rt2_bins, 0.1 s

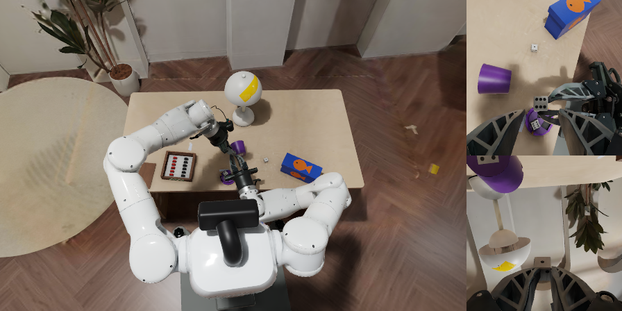R 447 -39 162, 96 26 5, -26 96 12, 17. L 461 -17 200, -9 -44 -89, -93 -28 23, 35. Camera -133 0 1251, 47 -3 -88, -6 -100 0

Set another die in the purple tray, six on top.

0 128 128 128 128 128 128 249 128 128 128 128 128 128 152
